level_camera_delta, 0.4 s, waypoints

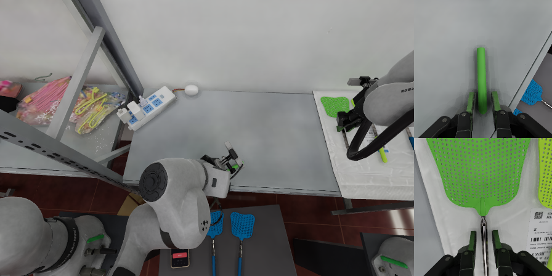R 485 634 327, 0 100 -1, 100 0 -5, 27. L 37 638 161, 43 86 26, 52 0 -85, 27. Camera 654, -3 91 42, 100 3 0

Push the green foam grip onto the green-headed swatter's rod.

R501503504501500500499 L499500500500500500499
